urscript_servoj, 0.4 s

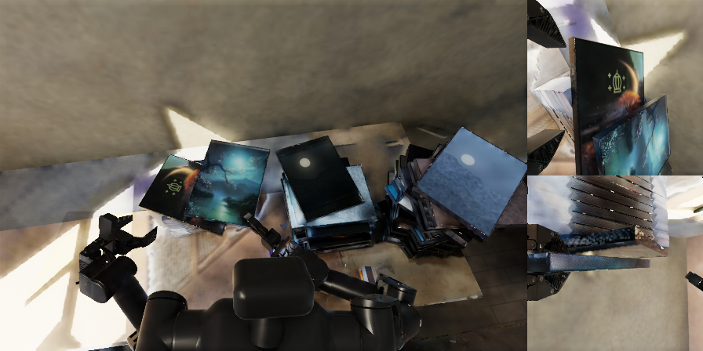R joints -20 -40 70 -112 59 20 -9, 404 78 271, 68 73 -2, 2 1 100, 21. L joints 5 8 46 -129 -31 46 -92, 371 434 295, 72 -33 -60, -41 -91 1, 103. Camera -12 12 1349, 48 0 -88, 1 -100 1
servoj([-0.3487, -0.6923, 1.2281, -1.9555, 1.0321, 0.3502, -0.1647]) # right
rq_move(204) # right
servoj([0.0827, 0.1361, 0.8057, -2.2484, -0.5445, 0.8036, -1.5983]) # left
rq_move(0) # left

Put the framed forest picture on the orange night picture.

servoj([-0.4915, -0.6643, 1.2528, -1.8135, 0.9668, 0.0901, -0.2223]) # right
rq_move(255) # right
